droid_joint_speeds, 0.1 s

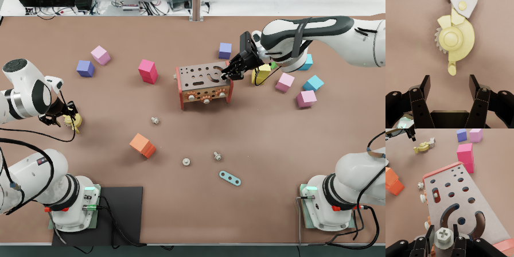R joints -21 23 55 -125 54 149 -95, 475 -108 191, -6 74 -67, 97 -12 -22, 32. L joints 33 -22 -30 -168 -12 142 -15, 291 582 107, -13 4 -99, 50 -86 -10, 63. Camera -87 27 1040, 35 0 -94, 0 -100 0

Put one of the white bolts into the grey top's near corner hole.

[-0.03, 0.01, 0.03, -0.02, 0.06, 0.03, -0.08, 0.99, 0.00, 0.00, 0.00, 0.00, 0.00, 0.00, 0.00, 0.30]
